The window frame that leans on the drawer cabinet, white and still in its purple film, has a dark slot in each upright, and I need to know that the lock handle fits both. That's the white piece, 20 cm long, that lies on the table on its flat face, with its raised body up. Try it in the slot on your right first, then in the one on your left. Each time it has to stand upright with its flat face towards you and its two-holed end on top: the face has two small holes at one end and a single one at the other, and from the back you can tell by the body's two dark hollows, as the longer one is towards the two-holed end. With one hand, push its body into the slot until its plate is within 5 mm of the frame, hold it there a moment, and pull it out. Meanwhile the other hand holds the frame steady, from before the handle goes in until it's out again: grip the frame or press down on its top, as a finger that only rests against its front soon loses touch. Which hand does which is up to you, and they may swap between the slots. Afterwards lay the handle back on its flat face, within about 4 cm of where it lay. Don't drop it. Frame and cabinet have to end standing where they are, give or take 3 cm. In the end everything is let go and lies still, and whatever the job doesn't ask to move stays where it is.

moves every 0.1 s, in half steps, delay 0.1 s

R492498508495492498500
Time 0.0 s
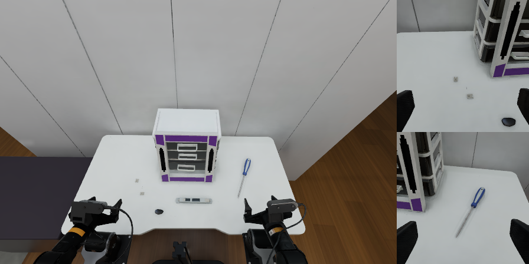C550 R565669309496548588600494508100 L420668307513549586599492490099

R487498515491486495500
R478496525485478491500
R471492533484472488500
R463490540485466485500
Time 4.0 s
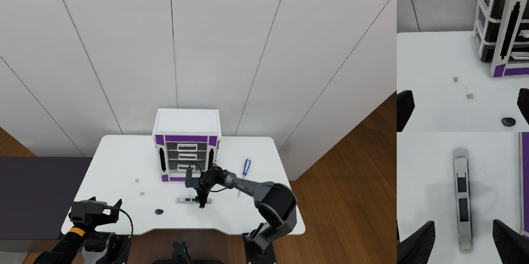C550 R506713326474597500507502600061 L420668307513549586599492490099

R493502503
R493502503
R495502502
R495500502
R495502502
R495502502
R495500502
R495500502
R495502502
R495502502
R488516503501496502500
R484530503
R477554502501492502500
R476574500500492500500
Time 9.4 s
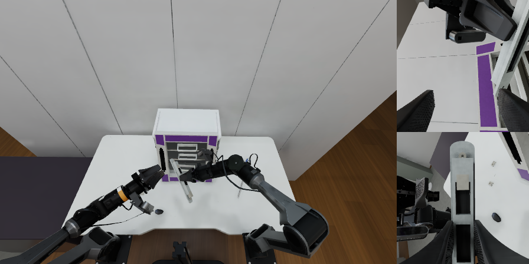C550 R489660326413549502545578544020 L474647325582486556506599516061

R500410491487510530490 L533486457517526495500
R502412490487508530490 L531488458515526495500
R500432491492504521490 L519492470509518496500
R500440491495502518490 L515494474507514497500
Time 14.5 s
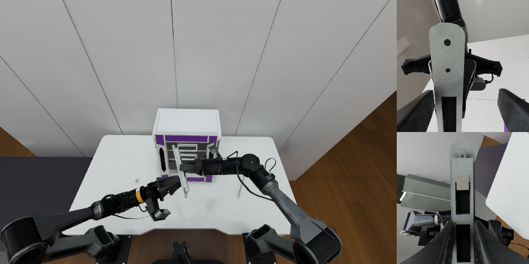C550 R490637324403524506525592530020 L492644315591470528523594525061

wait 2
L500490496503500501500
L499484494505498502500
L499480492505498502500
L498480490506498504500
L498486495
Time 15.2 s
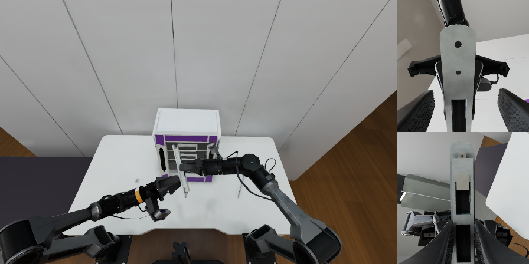C550 R490637324403524506525592530020 L492641314591470528522593528061

L499494498
hold
hold
hold
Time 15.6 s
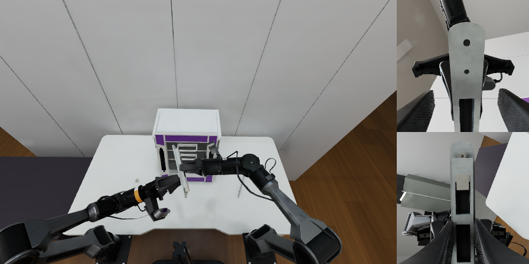C550 R490637324403524506525592530020 L492640314591470528522593529061

hold
hold
hold
hold
hold
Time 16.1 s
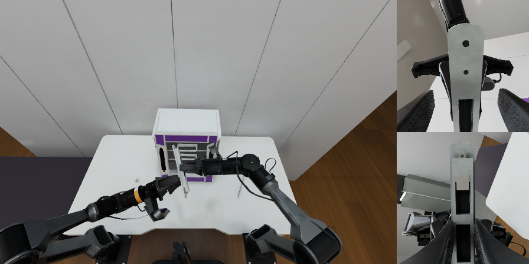C550 R490637324403524506525592530020 L492640314591471528521593529061

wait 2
L503498501499498498500
L505498502
L503498503499498498460
L501498508499496498460
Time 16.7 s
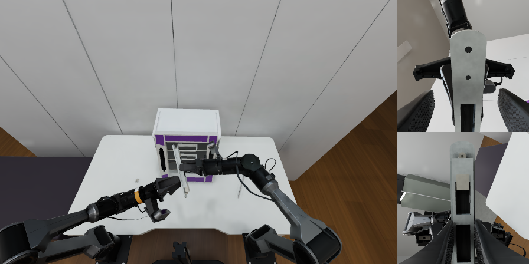C550 R490637324403524506525592530020 L493639313591470527522593529045

L500502509499496498460
L499500507499496498474
L499500507499498498474
L499500507499498498474
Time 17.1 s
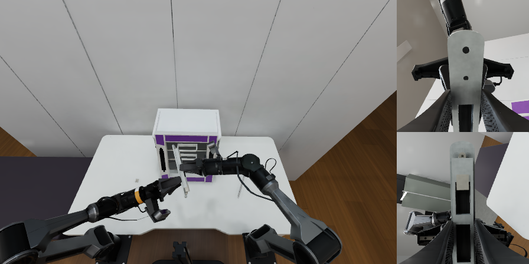C550 R490636324403523506524592530020 L493640313591470527522593529027

L497500508
L497500508
R499502503500500500540 L499500507
R499502503500500500540 L499500507
R501502502500500500540 L499500507
R501502502500500500538 L499500507
R499502503500500500523 L497500508
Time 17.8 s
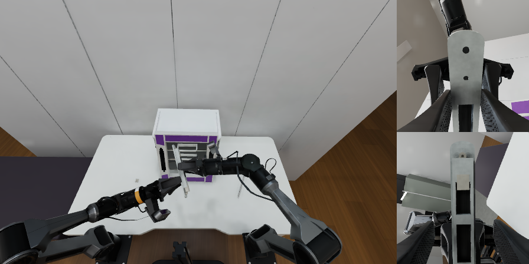C550 R490636324403523506524592530076 L493640313591470527521593529027

R499502503500500500509 L497498508
L499498507
L499498507
L499500507
R513498505500502500500 L497500508
R526492510500506500500 L497500508
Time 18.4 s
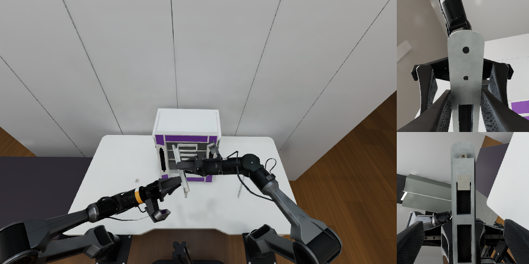C550 R490636324403523506524592530085 L493640313592470527522593529027

R542486512502510499500 L499498507
R553482507502512499500 L499500507
R547486503502510499500 L502494514493496494490
R537492499501508497500 L508490523484496489490
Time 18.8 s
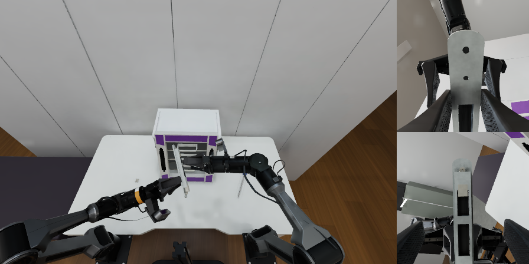C550 R498632327403522514525592530085 L493640314591470528522594527027

R519506498507502490500 L516494526475496487490
R507514501511498484500 L523498527467496484490
R502518504516494482500 L530520517459496487490
R498518505520492480500 L535538511454498490490
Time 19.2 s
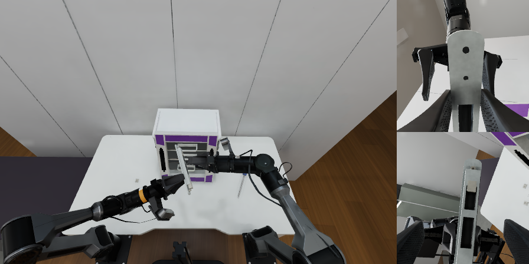C550 R500633328405526516530589534085 L497640316589470533527595513027

R496514511524490476500 L538556501452498495490
R496508515532490473500 L537570495450498500490
R497506512524492481500 L523554497465496500490
R498498514526492480500 L522558501466494502490
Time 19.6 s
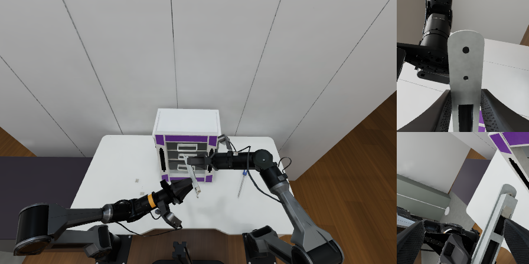C550 R500633329408535516538579549085 L503649314589479540528595488027

R499492518530492478500 L524564500461492502490
R501484522538490477500 L529562507456486500490
R502478523542490477500 L528552518454480494490
R502474525542492477500 L527530536458474488490
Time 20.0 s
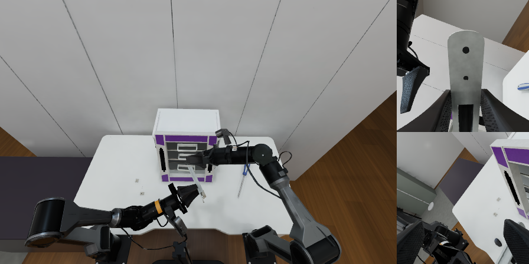C550 R500630333411541519543564564085 L508660313587491548526591468027

R503470527542494477500 L528514549460470483490
R504466529542494477500 L524496559465468476490
R507464530542496477500 L519488564469466474490
R508462532544496476500 L515480568472466471490
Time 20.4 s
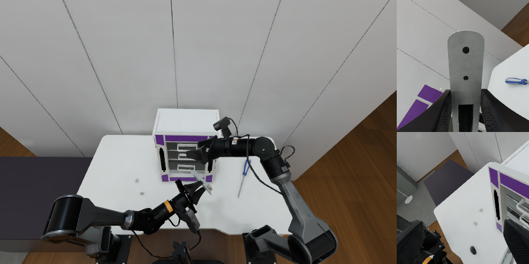C550 R500623337415545527546541579085 L514662321578496563541579455027

R510462533544498476500 L513476569474466470490
R511462535542500477500 L509476570475466467490
R511462535542500477500 L505476570476466467490
R509468540541502475500 L500478570476466467490
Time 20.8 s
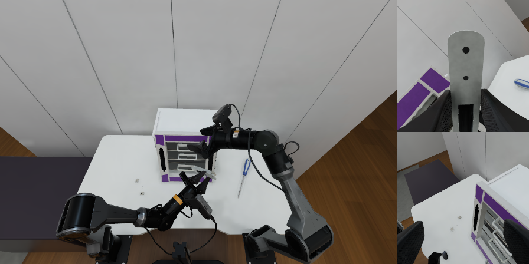C550 R502615342420546538548514586085 L517658332565496576561563452027

R508474542541502473500 L497480571477464469490
R507488550539504470500 L494486570477464469490
R504500553538504468500 L491492568477464469490
R497526558532502464500 L489500564476466467490
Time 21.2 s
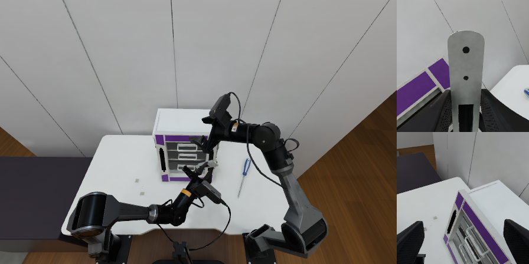C550 R503612349428550549548484586085 L519656343548498588580542457027

R491544563529502461500 L489506559475466467490
R487562558522500460500 L491514550476468471490
R483572551518500461500 L493520538476472476490
R485568540512500468500 L491520530480476480490
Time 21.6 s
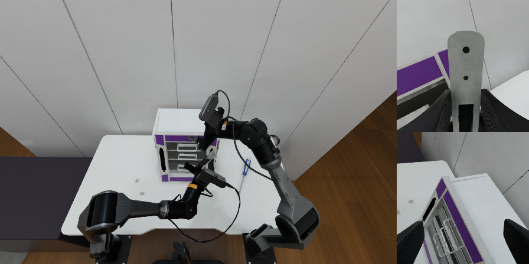C550 R502621356438558553542467584085 L519658349535504593591524465027

R482574534510498469500 L496530521479478483490
R481580530510494467500 L500540515477478484490
R481574526509494470500 L502540510478480486490
R483576525512492468500 L508556499475480487490
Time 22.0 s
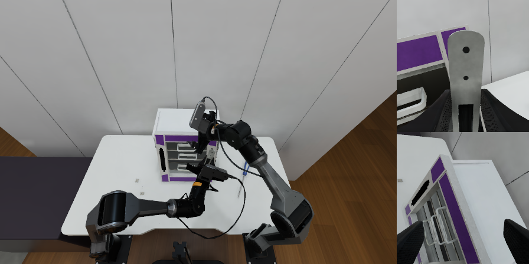C550 R499634360447566554532457584085 L520664352526514596596510473027

R482572523512492468500 L513564490475482487490
R485558520512492473500 L510558489478484490490
R485546520513492475500 L508554494482484493490
R486536517514492478500 L505544502485484496490
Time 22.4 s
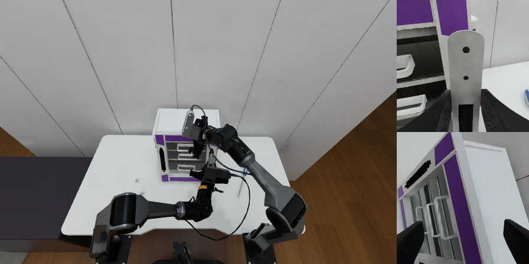C550 R497644363455571554520449584085 L523674350519526595598500480027

R487530515513492481500 L502538505488486497490
R490524513512494484500 L500530504491488500490
R490516513512494488500 L497520512494490501490
R490510513511496491500 L495510518499492503490
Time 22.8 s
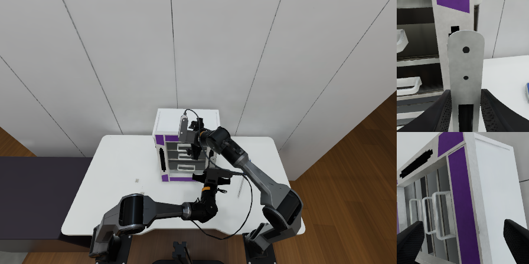C550 R495648364460572556512443581085 L524680350515532594599497486027

R490506513511496491500 L492506521500494504490
R492504512509496491500 L489504525502494504490
R489502514513494490500 L489504520502494504490
R486498517517492488500 L491504515502496504490
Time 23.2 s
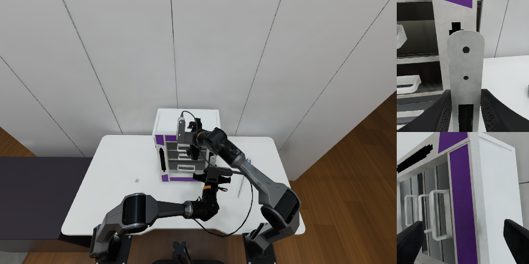C550 R495649365462572558507440579085 L524681352513532594599496488027

R487496515514494492500 L493502510
R491494510511496495500 L493500510
R494494507508498499500 L493500510
R494494507 L493500510
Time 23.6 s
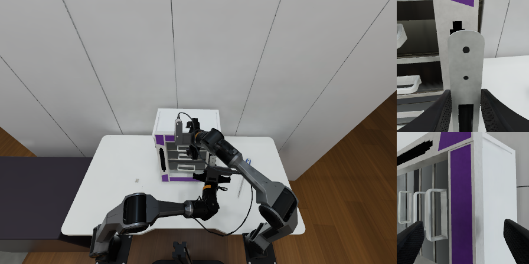C550 R494649366463571560502436577085 L524681352513532594599496488027

R494494507 L493500510
R495494504 L492500508
R495494504 L494500507
R495496504 L495500504
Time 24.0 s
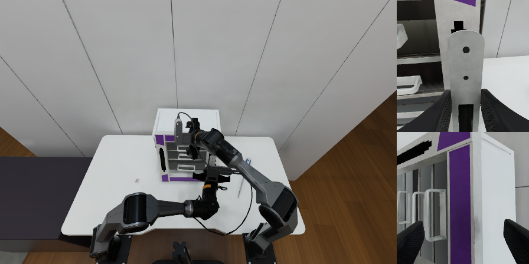C550 R494649367463571560502436577085 L523681353512532594599497488027

R495496504 L497498503
R495496504 L497498503
R495496504 L497498503
R495496504 L495498502
R495498504 L495498502
L496498502
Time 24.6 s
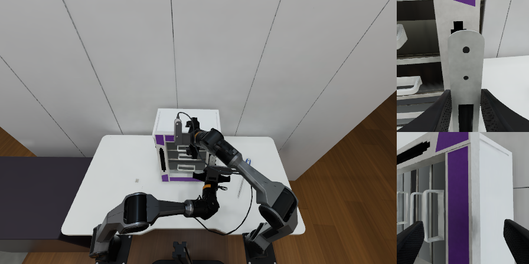C550 R493649367463570561501434575085 L524681353512532594599497488027

L496498502
L496498502
L496498502
R495512509 L496498502
R489520516 L496500502
R485532524
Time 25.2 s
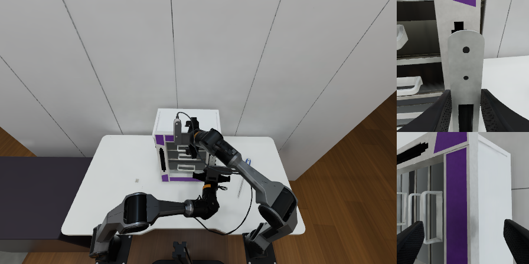C550 R492649368463569562501434575085 L523681353511532594599497489027

R483540530498502501500
R488532523
R491528524 L499498507
R495526524 L499496512503498501490
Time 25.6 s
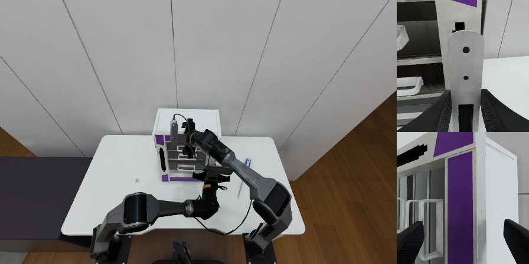C550 R489655371462570561501434575085 L523681354511532594599498489027

R495524522 L499496512
R497518519 L501496508
R498516516 L502494510502498499490
R500514515 L504492514504498498490
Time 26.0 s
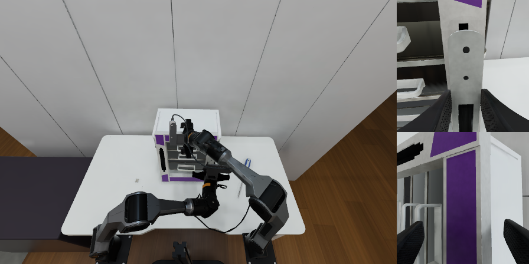C550 R487658374462570561501434575085 L523681355510532594600498490027

R501512513 L502492514
R503506512 L502490514504498498490
R506504508 L503490516
R507502506 L503492512504498498490
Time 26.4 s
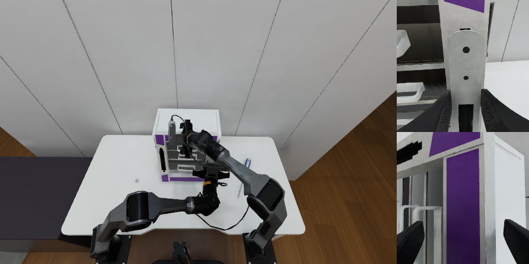C550 R486660375462570561501434576085 L523680358508531595600497492027

R507500506498502501460 L503494507
R507500506498502501460 L503496503
R506500504498502501460 L503496501
R507502501497502499460 L503494501
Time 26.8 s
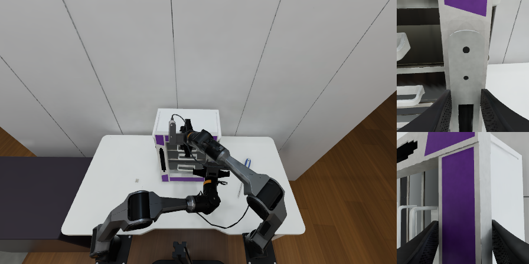C550 R486659376462569562502434575050 L523680358508530595600497493027

R506504499497502499460 L503494501
R506504499497502499460 L503494501
R506504499497502499460 L503494501
R506504499 L503494501
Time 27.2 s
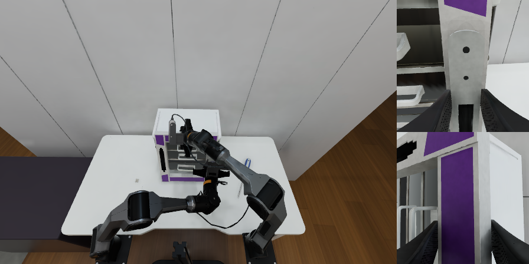C550 R486659376462569562502434575050 L523680358508530595600497493027

R506504499 L503494501
R508502499 L503496501
R507502497
R507502497
R507502497
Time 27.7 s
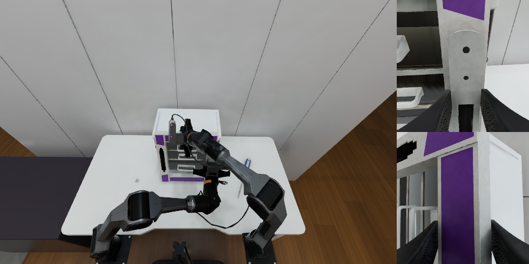C550 R486659376462569562502434575050 L523680359508530595600497493027

R507502497
R507502497
R507502497
R507502497
R505502498
R505502498
R505502498
R505502498
R505502498
R504500498
hold
L499500503
R500500500 L501502506
L501502508
L501502508
L503502507
L503504507499500498490
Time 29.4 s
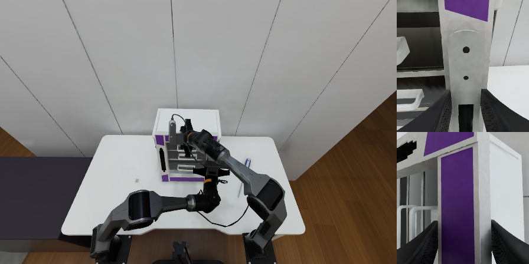C550 R486659376462569562502434575050 L523680360507529595600497494027

L505504507
L505504507
L503504507498500501490
L504504509
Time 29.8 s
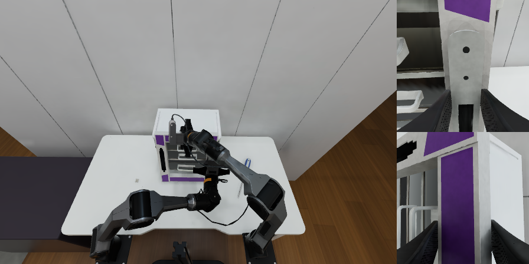C550 R486659376462569562502434575050 L523680361507529595600497494027

L505504507
L503504503
L503504501
hold
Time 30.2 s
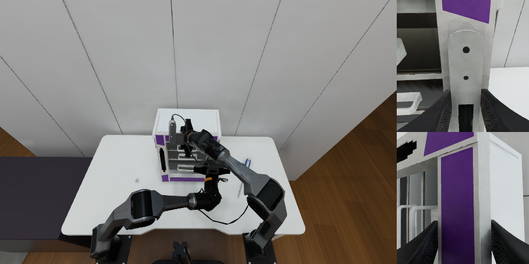C550 R487659376462569562502434575050 L523680362507529595600497494027

hold
hold
hold
hold
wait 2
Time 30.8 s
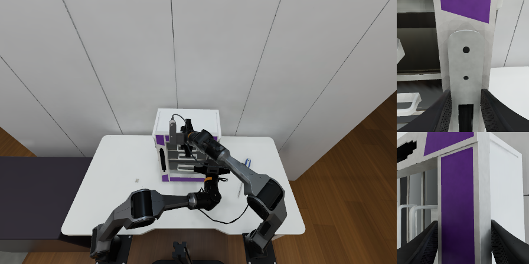C550 R487659376462569562502434575050 L524680362507529595600497494027

L499502503
L501504506500498500490
L500504509
L500504511
L501502506
L500502504
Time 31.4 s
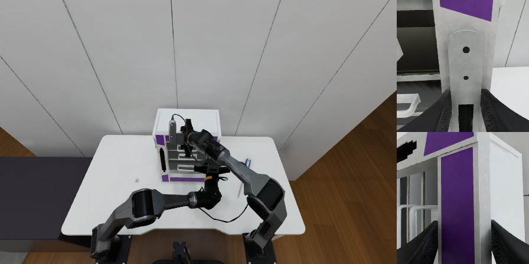C550 R487659376462569562502434575050 L524681363506530595600497495027

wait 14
L500498489
L502496479
L498494466497500499490
L495490454497502499490
L465500452
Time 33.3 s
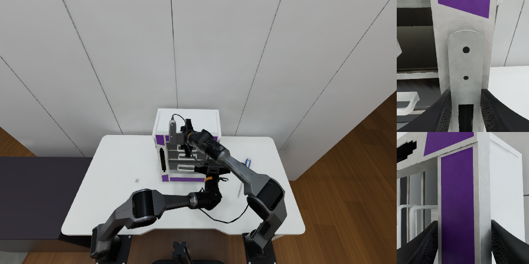C550 R487659376463569562502434575050 L524681361507530595600497494027

L440510454
L445508470
L439508481504498498490
L432508484505500498490
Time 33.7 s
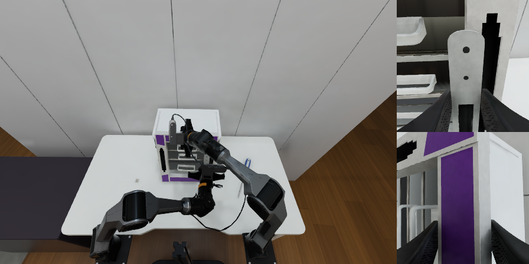C550 R487659376463569562502434575050 L514685356507532595600497494027

L418512484505500498490
L441504489
L438498493
L427494493
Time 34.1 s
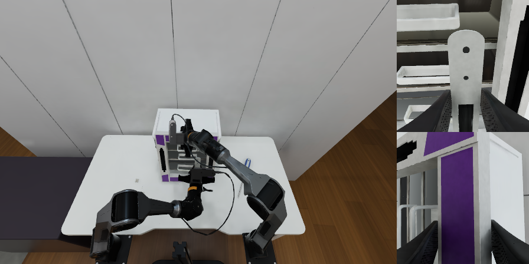C550 R487659376463569562502434575050 L505687354507531595600497493027

L412496493
L434494494
L435488496
L425480498
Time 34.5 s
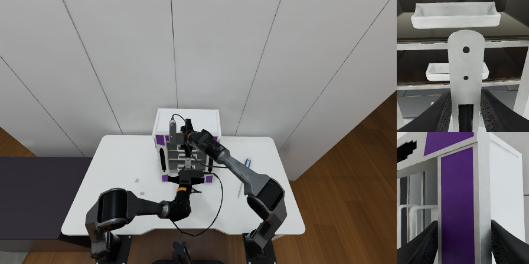C550 R487659376463569562502434575050 L493687353507530595600496494027

L413478497502498499490
L434482499
L434478499503496501490
L427472498
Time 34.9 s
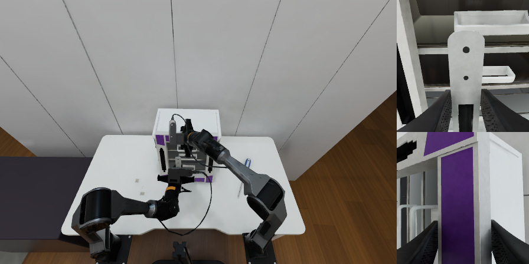C550 R487659376463569562502434575050 L482685353507530595600496494027

L419470499503496501490
L438476499
L445482498
L448484497502498504490
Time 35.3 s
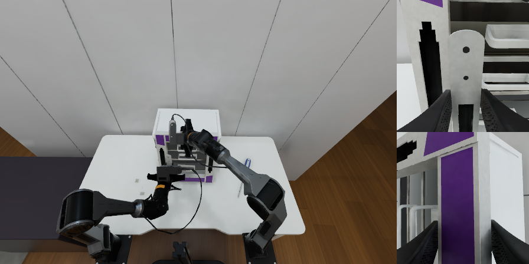C550 R487659376463569562502434575050 L471681354505530595600495496027

L450486496
L455488498502496504490
L467492504
L476496511
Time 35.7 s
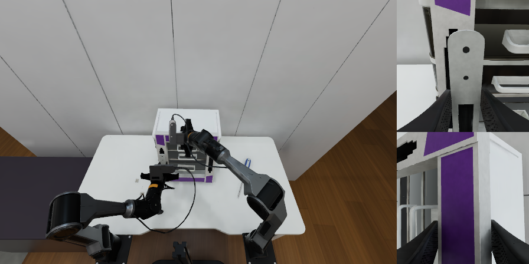C550 R487659376463569562502434575050 L465679354504530595600495498027

L482498513
L486498508
L489498509
L491498510
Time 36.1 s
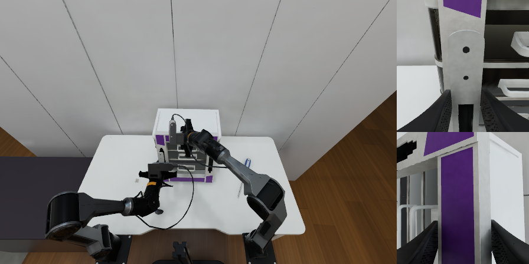C550 R487659376463569562502434575050 L463679356504530595600496498027

L492500512
L493500510
L495500504
L496498502
